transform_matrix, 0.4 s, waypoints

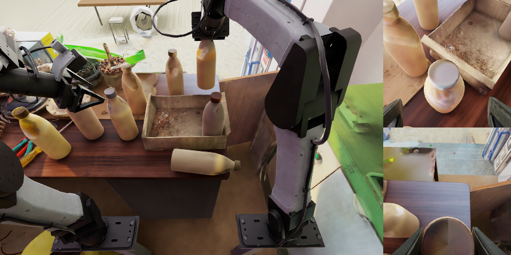R 505 -71 283, 73 2 -68, 4 -100 1, 41. L 305 252 227, 49 -59 -64, -76 -65 2, 74. Camera -97 -19 568, 62 0 -78, -1 -100 -2
right matrix: 0.678 0.038 0.734 0.505 0.031 -0.999 0.022 -0.071 0.735 0.008 -0.678 0.283; gripper: 0.041
left matrix: 0.424 -0.763 0.488 0.305 -0.481 -0.646 -0.593 0.252 0.767 0.017 -0.641 0.227; gripper: 0.074

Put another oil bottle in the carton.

right matrix: 0.656 -0.003 0.755 0.406 -0.006 -1.000 0.000 -0.063 0.755 -0.005 -0.656 0.279; gripper: 0.000
left matrix: 0.425 -0.762 0.488 0.305 -0.480 -0.647 -0.593 0.252 0.767 0.018 -0.641 0.227
